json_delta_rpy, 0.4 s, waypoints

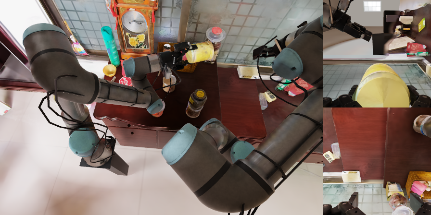R 370 -401 417, 47 2 -88, 1 100 2, 87. L 399 -110 385, 37 -93 -1, 1 1 -100, 82. Camera -184 7 957, 46 2 -89, 8 -100 2

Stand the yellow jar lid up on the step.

{"right": {"position": {"x": 12.5, "y": 51.4, "z": -41.0}, "rotation": {"roll": 19.0, "pitch": 10.4, "yaw": 17.5}}, "left": {"position": {"x": -1.8, "y": 2.2, "z": 1.0}, "rotation": {"roll": -0.2, "pitch": 0.3, "yaw": 0.1}, "grip": 0.49}}
